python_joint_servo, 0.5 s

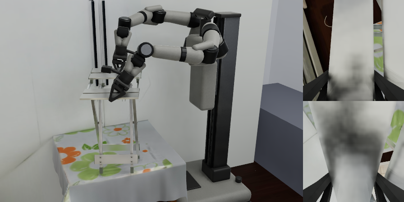R joints -102 6 -80 -57 6 -28 -87, 489 39 464, 8 -17 -98, 37 92 -13, 55. L joints -60 53 -35 -82 59 61 -16, 596 306 421, 55 -19 -81, -35 -94 -2, 56. Camera 935 1688 919, -33 -88 -34, -94 35 0
right.servo_j([-1.785, 0.113, -1.397, -0.994, 0.110, -0.486, -1.510])
right.gripper.move(0.055)
left.servo_j([-1.045, 0.916, -0.611, -1.427, 1.032, 1.069, -0.282])
left.gripper.move(0.056)

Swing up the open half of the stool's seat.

right.servo_j([-1.816, 0.096, -1.490, -0.988, 0.168, -0.445, -1.461])
right.gripper.move(0.014)
left.servo_j([-1.021, 0.919, -0.615, -1.538, 1.167, 1.074, -0.182])
left.gripper.move(0.014)
